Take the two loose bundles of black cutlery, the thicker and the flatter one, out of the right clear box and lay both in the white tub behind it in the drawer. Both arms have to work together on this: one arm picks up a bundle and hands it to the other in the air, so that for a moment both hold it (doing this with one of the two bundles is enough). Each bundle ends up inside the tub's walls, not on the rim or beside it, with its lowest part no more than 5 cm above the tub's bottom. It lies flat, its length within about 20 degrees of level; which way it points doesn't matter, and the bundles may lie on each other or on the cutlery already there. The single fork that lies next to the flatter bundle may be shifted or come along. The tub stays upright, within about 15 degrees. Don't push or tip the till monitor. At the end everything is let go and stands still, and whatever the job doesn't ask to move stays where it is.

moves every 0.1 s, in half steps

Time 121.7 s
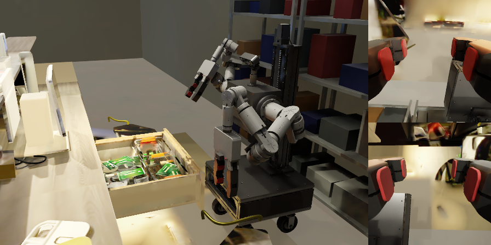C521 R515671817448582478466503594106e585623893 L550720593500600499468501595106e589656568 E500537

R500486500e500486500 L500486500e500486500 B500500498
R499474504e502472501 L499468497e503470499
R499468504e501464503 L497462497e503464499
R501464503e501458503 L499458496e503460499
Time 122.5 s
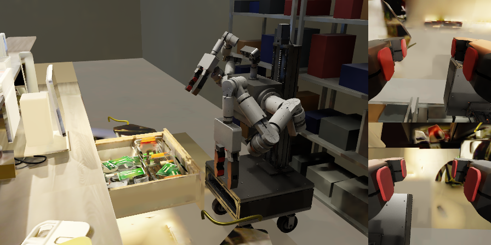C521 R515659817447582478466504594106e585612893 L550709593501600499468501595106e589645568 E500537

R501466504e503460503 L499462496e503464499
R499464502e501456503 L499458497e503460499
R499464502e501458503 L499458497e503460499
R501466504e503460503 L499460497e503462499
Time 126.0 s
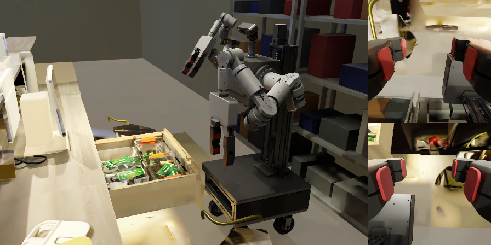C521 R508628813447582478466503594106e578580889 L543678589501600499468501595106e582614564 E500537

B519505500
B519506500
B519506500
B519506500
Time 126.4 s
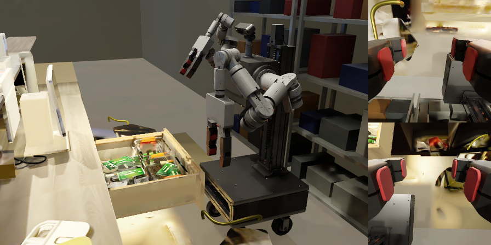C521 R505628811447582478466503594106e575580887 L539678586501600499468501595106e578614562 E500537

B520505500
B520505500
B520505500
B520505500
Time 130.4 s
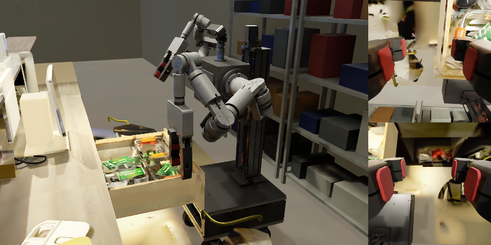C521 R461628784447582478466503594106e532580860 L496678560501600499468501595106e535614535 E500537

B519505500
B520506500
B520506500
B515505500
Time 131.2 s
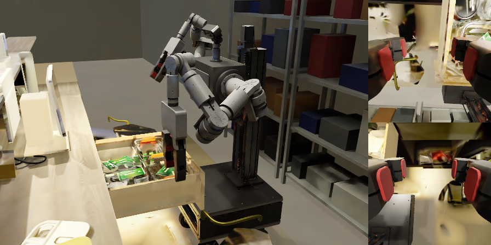C521 R456628781447582478466503594106e526580856 L490678556501600499468501595106e530614531 E500537

hold
R499498496e501496498
R494496485e504486493
R490492473e508476488
R485490459499498502500e513464481
R478488446499496502500e515456474
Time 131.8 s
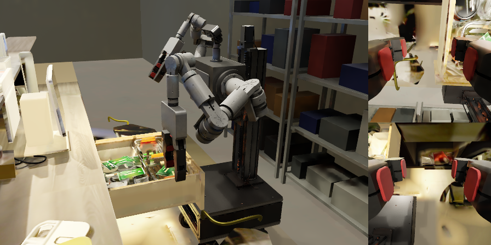C521 R454627774447582477466504594106e528574853 L490678556501600499468501595106e530614531 E500537

R472488433499494502500e517442463
R465490423501492503500e514432454
R460492412503492503500e509424444
R455498402503490503500e504420434
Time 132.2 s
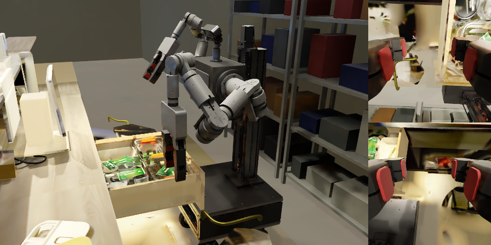C521 R446625757447581475460502592106e530561843 L490678556501600499468501595106e530614531 E500537

R454506395502488505500e501420424
R451516390504486506500e493422415
R453528384507482504500e484422406
R459540378508478503500e476426397
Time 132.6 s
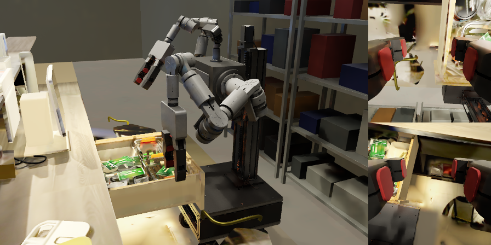C521 R436629733447580472450497587106e528545825 L490678556501600499468501595106e530614531 E500537

R467554374506476502500e470436390
R477566376506474502500e464446388
R489576378506472500500e459456385
R504586379507472498500e456466381
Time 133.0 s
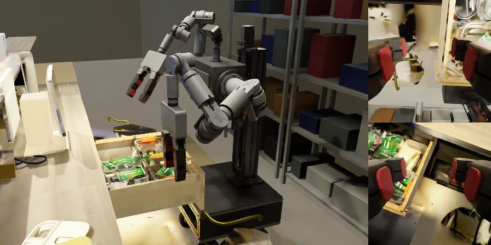C521 R433643707452581465434493575106e521535802 L490678556501600499468501595106e530614531 E500537

R519594384505470498500e455476383
R533598393503468497500e457488390
R544598401502470494500e460496395
R553596413503472492500e462504402
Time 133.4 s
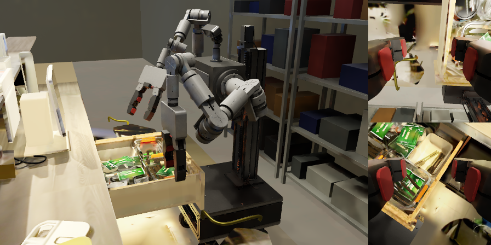C521 R438661687461582458421494561106e514532782 L490678556501600499468501595106e529614531 E500537

R559588425503474492500e467510412
R561578439501476492500e473514425
R560568449500480494500e477514437
R552554461500484494500e481514449
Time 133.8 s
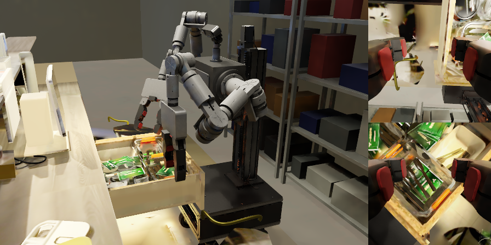C521 R452679672475584453411498545106e507535765 L490678556501600499468501595106e530614531 E500537

R541538472499486496500e487510464
R524522485499494496500e494506481
R508506494e496502492
hold
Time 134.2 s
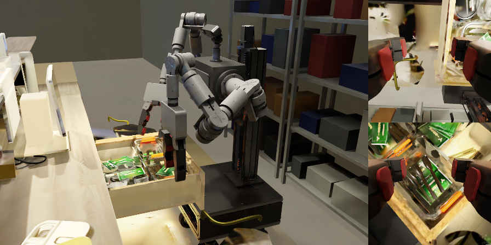C521 R457683669479585451409500541106e506536761 L490678556501600499468501595106e530614531 E500537

hold
hold
hold
R503500499503508499500
R502502501503508499500e518502489 Le500498500
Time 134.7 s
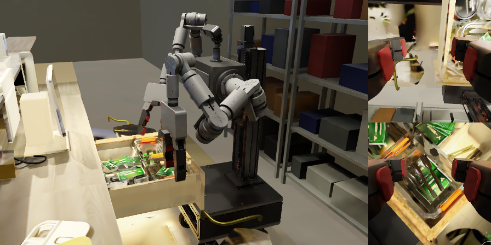C521 R456683670478586453410501543106e507537760 L490678556501600499468501595106e530614531 E500537

Re511500493 Le500500500
Re505500498 Le500500500
Re505500498 Le500498500
hold
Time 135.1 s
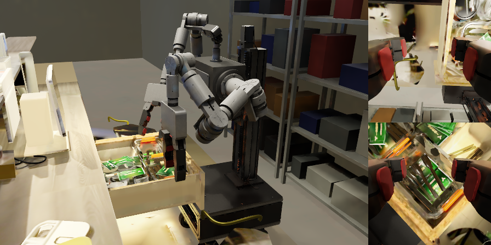C521 R457683670478586453410501544106e508537759 L490678556501600499468501595106e530614531 E500537

hold
hold
hold
R501500498508506494500
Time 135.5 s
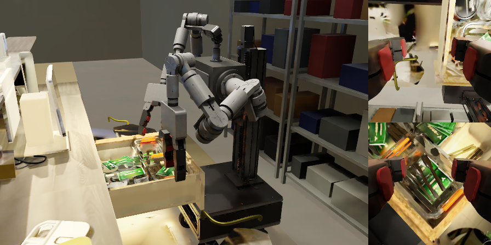C521 R457683670478586455411501545106e507537759 L490678556501600499468501595106e529614531 E500537

R503500499515510488500
R506504500524518479500
R508508503531526472500
R512510502525536475500e423538453
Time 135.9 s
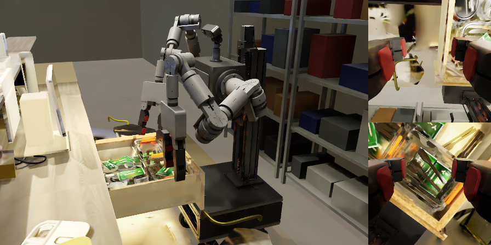C521 R456683669485595472420505559106e496541754 L490678556501600499468501595106e529614531 E500537

R516516510521544482500e428540458
R513514506517550487500
R509512503514554490500
R511514504512554489500
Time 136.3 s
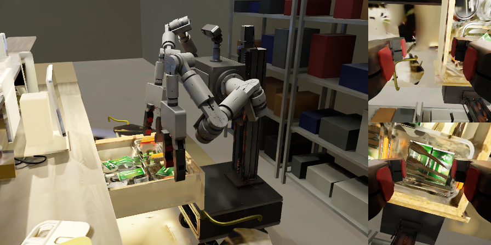C521 R458686670488598487444504583106e484549747 L490678556501600499468501595106e529614531 E500537

R513514505510554489500
R513520505508550488500
R511528504508546488500e437572474
R508556503505528491500e443570481
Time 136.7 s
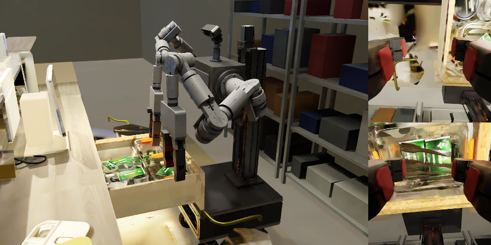C521 R460692670493600497481501598106e470564740 L490678556501600499468501595106e529614531 E500537

R505582504502512494500
R506584502
R504574499e465558490
R506550500e470548494
